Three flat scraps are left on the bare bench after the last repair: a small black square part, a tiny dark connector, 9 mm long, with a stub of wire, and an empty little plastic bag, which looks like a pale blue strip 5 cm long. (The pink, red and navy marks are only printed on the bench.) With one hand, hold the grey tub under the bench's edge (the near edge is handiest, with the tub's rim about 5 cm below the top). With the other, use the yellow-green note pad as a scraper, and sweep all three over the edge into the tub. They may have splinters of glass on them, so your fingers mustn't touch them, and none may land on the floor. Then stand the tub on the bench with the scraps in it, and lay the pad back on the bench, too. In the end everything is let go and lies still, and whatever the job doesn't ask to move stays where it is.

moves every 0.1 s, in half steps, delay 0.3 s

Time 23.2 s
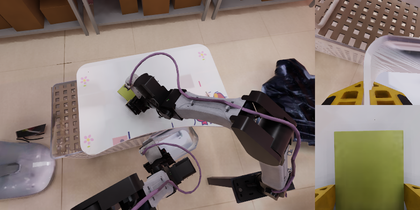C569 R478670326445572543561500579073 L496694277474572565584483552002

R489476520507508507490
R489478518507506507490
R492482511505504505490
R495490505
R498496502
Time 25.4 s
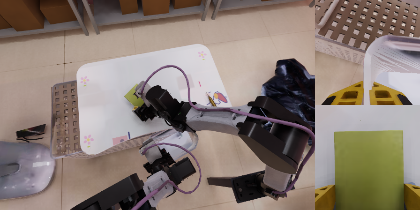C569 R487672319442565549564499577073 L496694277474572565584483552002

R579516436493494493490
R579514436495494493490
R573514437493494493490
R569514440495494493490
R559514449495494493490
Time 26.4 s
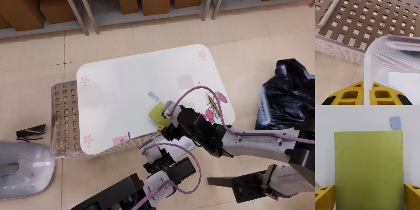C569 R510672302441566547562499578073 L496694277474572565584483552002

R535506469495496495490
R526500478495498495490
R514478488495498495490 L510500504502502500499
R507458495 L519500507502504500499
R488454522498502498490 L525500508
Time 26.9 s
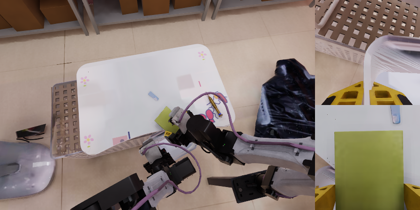C569 R515672297442567546561499579073 L496694277474572565584483552002

R472462548498506500490 L525502506500506502499
R472482558496508497490 L518506503499506504499
R477508565493510493490 L512504502499506506499
R479516567493510493490 L508504499499504506499
R472516570495510493490 L504504499499504506499
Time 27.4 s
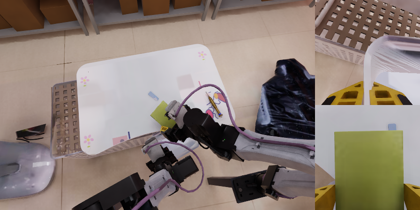C569 R509663303441565548563499578073 L500694279476572566583481552002

R484510550495506495490 L503504496499504504499
R482506550496506497490 L503506496
R483508556494508497490 L503506496499504504499
R472510570494510497490 L503506496
R485510554495508495490 L502504498
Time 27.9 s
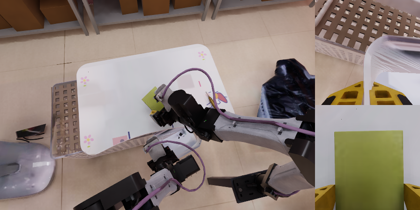C569 R502664316445566551568499574073 L500693279476572565584481551002

R485510552495510495490
R485512556495510495490
R476514573495512495490
R491514555495512495490
R496514552495512493490
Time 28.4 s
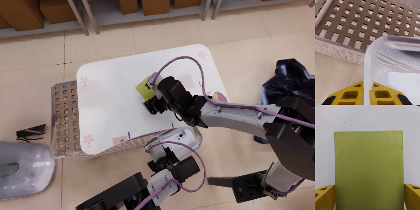C569 R493664328447566553571500571073 L501694278476572565585483550002

R497514546495512493490
R489514553495510493490
R496516548495510493490
R504516539493510493490
R512516526493508493490
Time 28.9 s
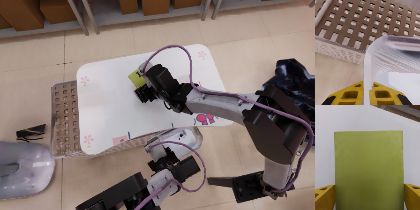C569 R486665339450566556575500566073 L501694279476572565585483550002

R513516520495506493490
R513516520495506495490
R513514522495506495490
R511512522495506495490
R511512522497506495490
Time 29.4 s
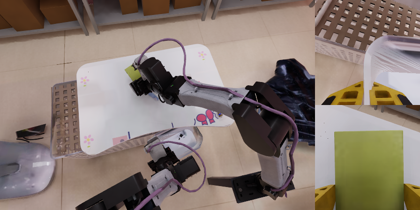C569 R484665345452566557577500564073 L501694279476572565585483550002

R511512522497506495490
R513514518495506495490
R516514513495504493490
R519512509495504495490
R519510507497504495490
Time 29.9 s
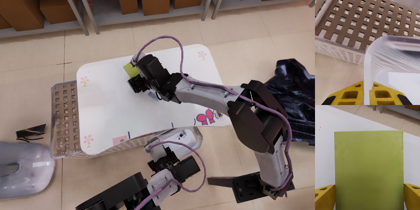C569 R482666348453566558578500563073 L501694279476571566585483550002

R519510507497504495490
R519510507497504495490
R517510507497504495490
R512508504
R504506501
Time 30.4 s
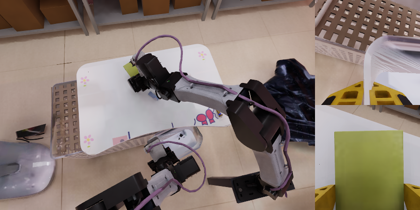C569 R483666349454567558578500562073 L501694279476571566585483550002

hold
hold
hold
hold
R498496500
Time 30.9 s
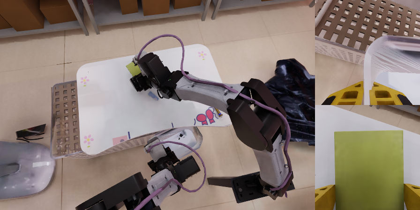C569 R484667349456569558579499561073 L501694279476571566585483550002

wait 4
R500512498
R503524494
R506538491
R510550487502500500490
R520546477
R525530470
R536514453
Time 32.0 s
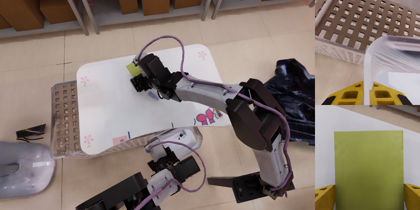C569 R485670349456568558579499561073 L501694279476571566585483550002

R551516433
R562518417493498495490
R563518413493498495490
R561518413493498495490
R561516413493498495490
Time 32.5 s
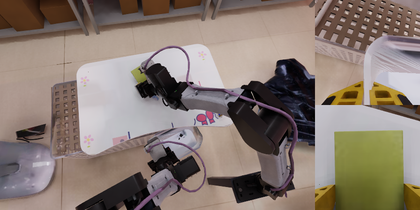C569 R491672343454565561580500560073 L501694279476571566585483550002

R561516415493498495490
R561516415493498495490
R561514415495500495490
R563514415495500495490
R563514415495500495490
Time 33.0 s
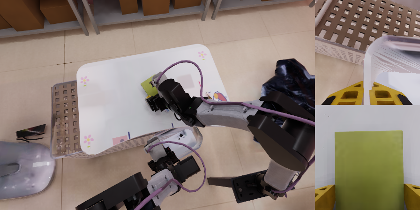C569 R501672329454565560579500561073 L501694279476571566585483550002

R562512417495500495490
R562512419495500495490
R562510421
R556510432
R548510441
